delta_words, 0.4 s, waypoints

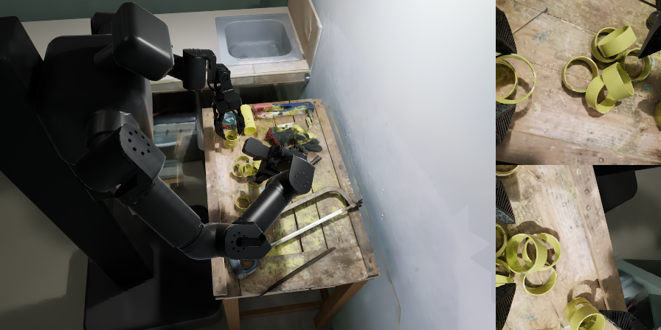R 15 1013 696, -45 80 40, 32 -28 91, 63. L -59 1018 849, 13 94 -32, -93 0 -37, 50. Camera 1086, 0 82 58, 100 0 0

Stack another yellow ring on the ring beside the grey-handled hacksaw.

R left 16 down 26 away 14 tipaway 0 open 1 L left 8 down 8 away 20 tipaway 1 tipleft 3 close 7
